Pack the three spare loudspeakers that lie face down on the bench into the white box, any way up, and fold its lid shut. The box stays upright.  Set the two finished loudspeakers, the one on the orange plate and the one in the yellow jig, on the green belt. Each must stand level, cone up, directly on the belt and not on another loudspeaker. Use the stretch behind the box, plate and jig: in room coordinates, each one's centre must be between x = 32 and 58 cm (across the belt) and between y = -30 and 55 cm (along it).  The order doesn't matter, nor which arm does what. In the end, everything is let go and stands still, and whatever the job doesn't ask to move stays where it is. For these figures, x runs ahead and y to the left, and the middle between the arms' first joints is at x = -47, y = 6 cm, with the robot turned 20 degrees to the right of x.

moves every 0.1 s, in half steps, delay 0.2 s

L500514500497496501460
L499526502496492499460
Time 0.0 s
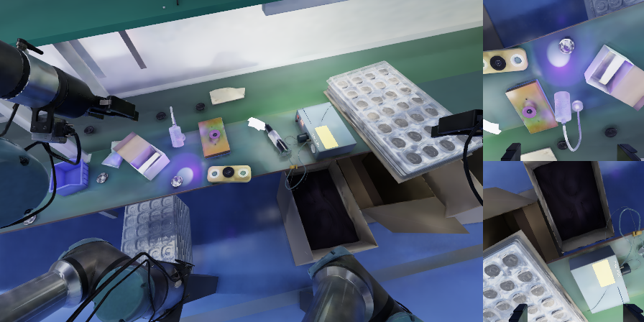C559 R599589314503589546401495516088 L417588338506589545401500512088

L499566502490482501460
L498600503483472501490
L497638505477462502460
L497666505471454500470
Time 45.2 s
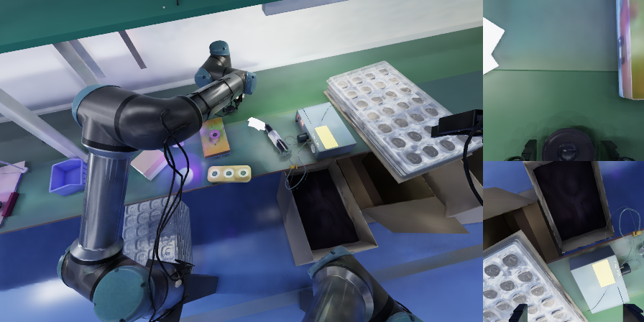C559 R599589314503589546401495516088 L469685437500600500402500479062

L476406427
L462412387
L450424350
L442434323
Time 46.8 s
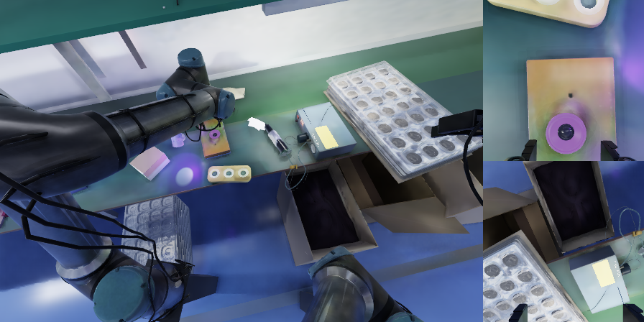C559 R599589314503589546401495516088 L453666392500600500402500479062

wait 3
L503514499
L502530497
L502556497
L502580497
L501580498
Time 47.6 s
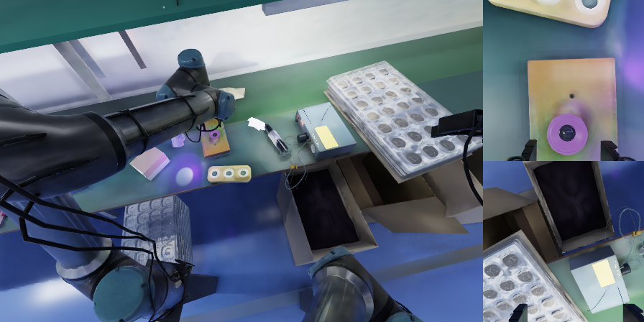C559 R599589314503589546401495516088 L454666392500600501402501479062

L501572498
L498552499
L498534499
L498520499
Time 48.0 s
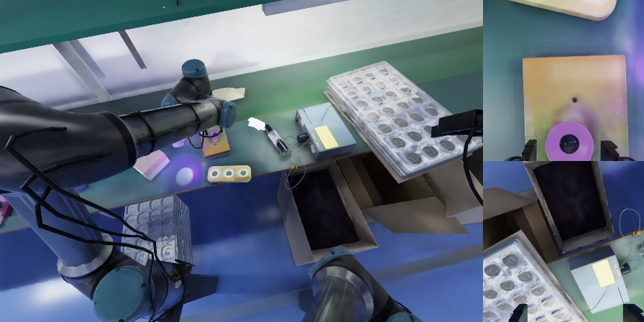C559 R599589314503589546401495516088 L454675392501600501402501479062

L498512499
L498508499
L498506499
L498504499
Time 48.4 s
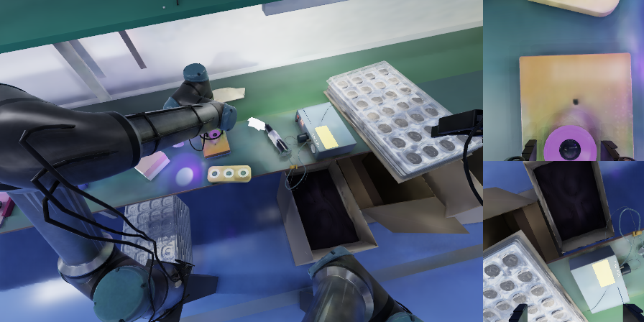C559 R599589314503589546401495516088 L454677392500600501402501479062

hold
hold
hold
L500498500500500500460
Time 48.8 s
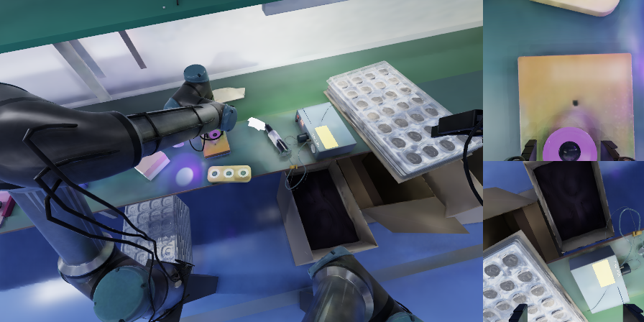C559 R599589314503589546401495516088 L454678392500600500402500479062

L500498500500500500460
L500500500500500500460
hold
L500486500500500500460
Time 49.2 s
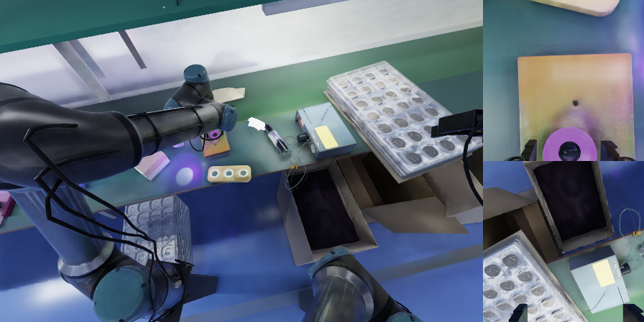C559 R599589314503589546401495516088 L454678392500600500402500479058

L500472500500500500460
L508434510500500500460
L515400522502500501460
L536392550
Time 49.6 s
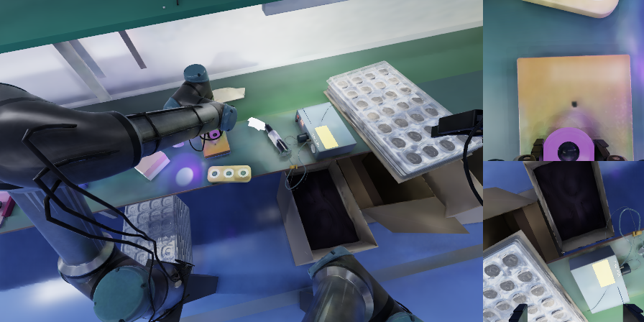C559 R599589314503589546401495516088 L454677392500600500402500479049

L556396575
L585430611
L605462638
L621492658
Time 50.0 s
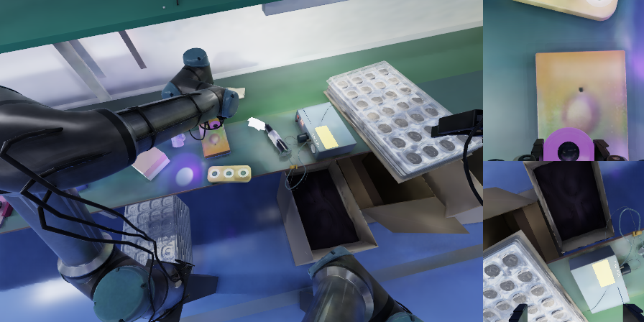C559 R599589314503589546401495516088 L457666397500600500402500479049

L629510668
L633524673
L636532675
L623556659
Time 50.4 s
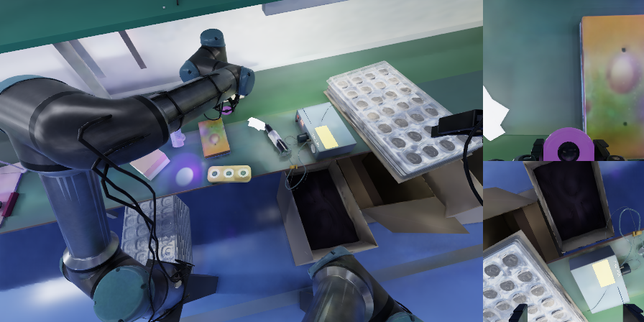C559 R599589314503589546401495516088 L471663415500600500402500479049

L610578642
L582596604
L557608573
L536598543
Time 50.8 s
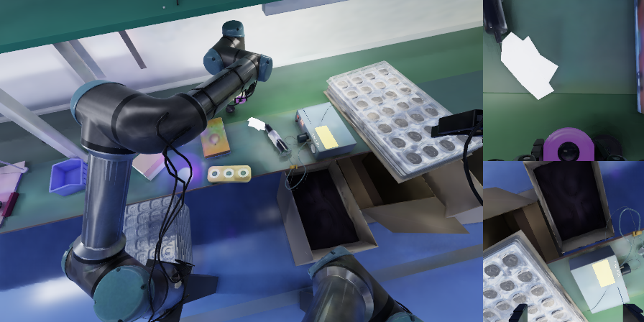C559 R599589314503589546401495516088 L485668435500600500402500479049

L521582523
L513562513
L508548505
L505532503
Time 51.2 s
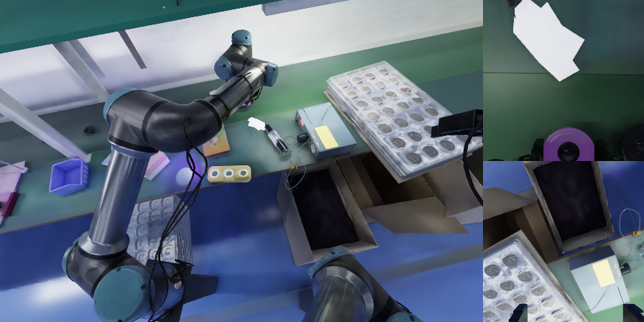C559 R599589314503589546401495516088 L490680441499600500402500479049

L504522501
L503514499
L503508499
L503506499
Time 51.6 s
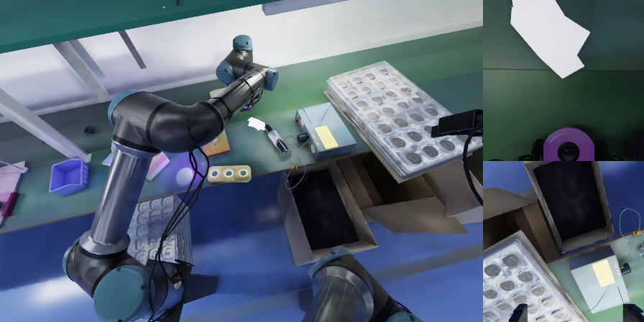C559 R599589314503589546401495516088 L491684442500600500402500479049

L503504499
L503504499
hold
hold
hold
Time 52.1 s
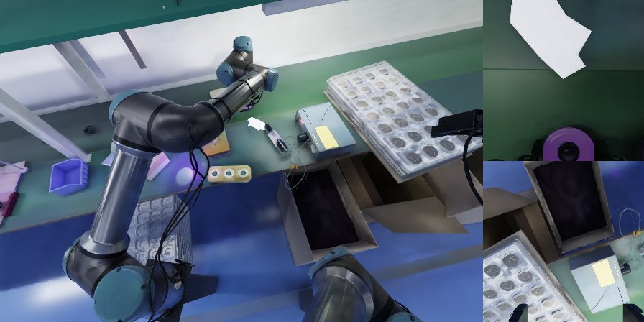C559 R599589314503589546401495516088 L491685442500600500402500479049

hold
hold
L500498500500500500514
L500498500500500500513
L500498500500500500513
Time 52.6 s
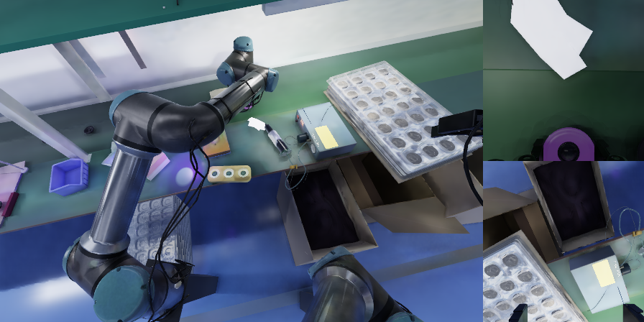C559 R599589314503589546401495516088 L491685442500600500402500479049

L500498500500500500513
L500482500500500500513
L500468500
L503428492500500500525
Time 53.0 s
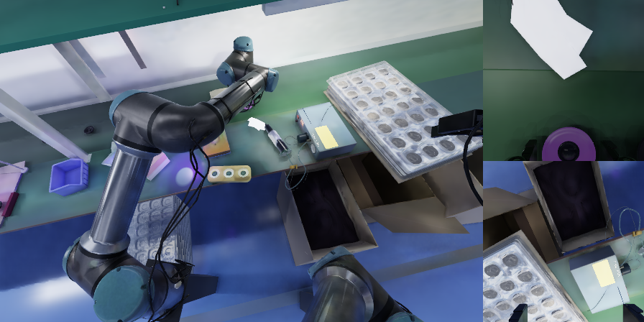C559 R599589314503589546401495516088 L491685442500600500402500479062

L504390486500500500526
L507370478501500498526
L507360471501500498526
L508380474501500498517
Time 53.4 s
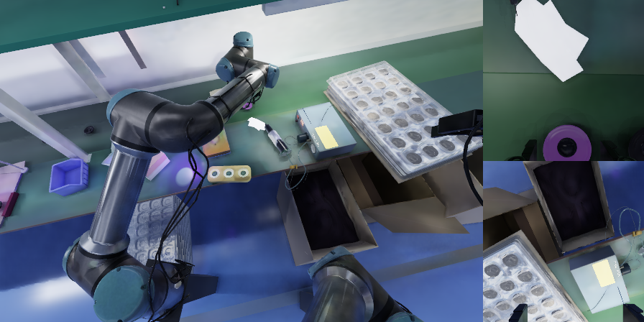C559 R599589314503589546401495516088 L491679441499600500402499479066

L505402477
L505434484
L504458491
L502474497
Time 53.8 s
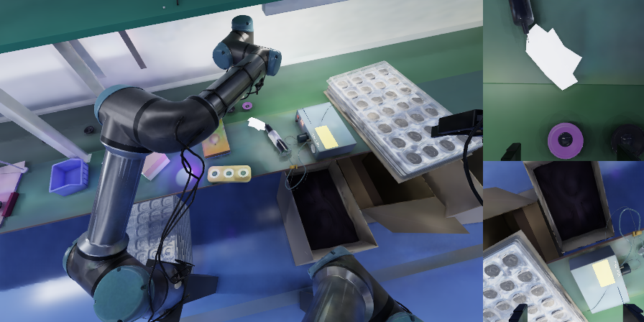C559 R599589314503589546401495516088 L492665438500600500402500479087

L501484498
L502490501
L502494501
hold
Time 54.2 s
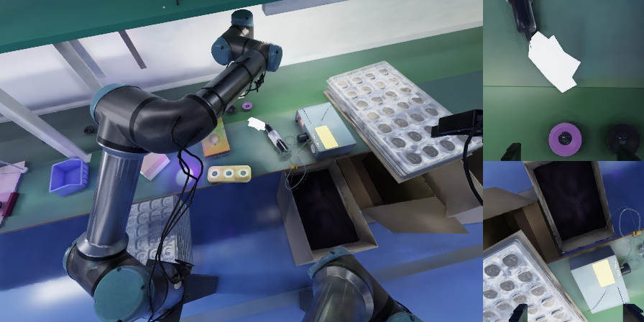C559 R599589314503589546401495516088 L492661437500600500402500479087

hold
hold
L500504500
L500504500
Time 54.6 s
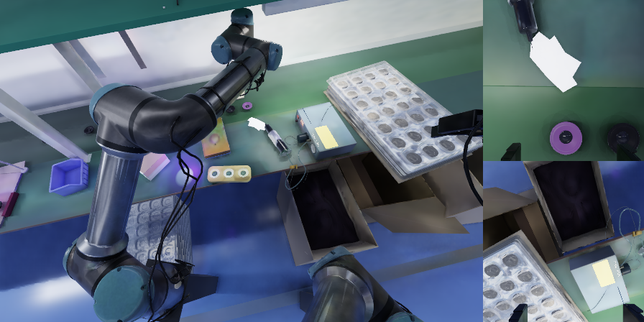C559 R599589314503589546401495516088 L492660437500600500402500479087

L500504500
L500504500
L498504499
L498504499
L498504499
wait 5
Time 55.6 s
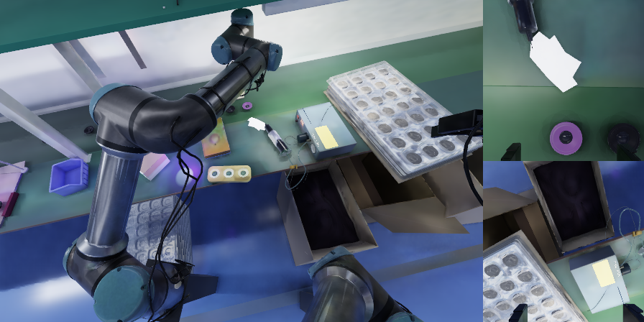C559 R599589314503589546401495516088 L492661437500600500402500479087

hold
hold
hold
hold
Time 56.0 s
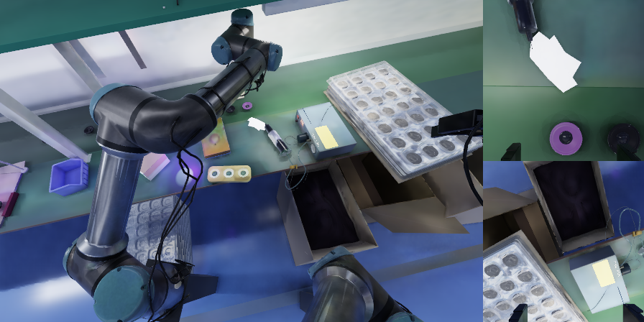C559 R599589314503589546401495516088 L492661437500600500402500479087

done
